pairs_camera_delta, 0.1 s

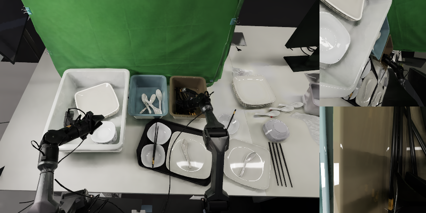R 123 4 1218, -47 17 86, 86 28 42, 14. L -266 59 859, 51 -28 81, 39 -77 -51, 29. Camera 1039, 3 -55 -84

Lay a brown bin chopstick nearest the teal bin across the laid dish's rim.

R: position x=+1 y=+4 z=+2 rotation rx=-0.6 ry=+0.0 rz=-0.1 grip=-6 | L: position x=+0 y=+0 z=+0 rotation rx=+0.0 ry=+0.1 rz=+0.0 grip=+1
